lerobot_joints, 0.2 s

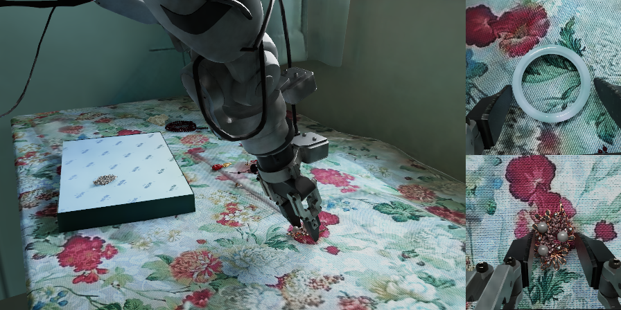R joints 36 44 -106 91 125 -16 24, 576 -253 12, 42 6 -91, 15 -99 0, 40. L joints -16 -60 77 -34 -59 23 47, 707 262 9, 27 -33 -91, -77 -64 0, 73. Camera 219 -740 367, 41 84 -37, 90 -44 0
{"right_j1.pos": 35.7, "right_j2.pos": 43.8, "right_j3.pos": -106.3, "right_j4.pos": 91.3, "right_j5.pos": 125.3, "right_j6.pos": -15.5, "right_j7.pos": 24.4, "right_grip.pos": 39, "left_j1.pos": -15.8, "left_j2.pos": -60.3, "left_j3.pos": 77.3, "left_j4.pos": -34.5, "left_j5.pos": -58.7, "left_j6.pos": 22.7, "left_j7.pos": 47.3, "left_grip.pos": 73}

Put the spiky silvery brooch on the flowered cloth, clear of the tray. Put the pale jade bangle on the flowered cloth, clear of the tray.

{"right_j1.pos": 34.9, "right_j2.pos": 43.4, "right_j3.pos": -104.8, "right_j4.pos": 91.2, "right_j5.pos": 124.9, "right_j6.pos": -16.3, "right_j7.pos": 24.8, "right_grip.pos": 52, "left_j1.pos": -15.9, "left_j2.pos": -60.4, "left_j3.pos": 77.3, "left_j4.pos": -34.5, "left_j5.pos": -58.7, "left_j6.pos": 22.9, "left_j7.pos": 47.2, "left_grip.pos": 86}
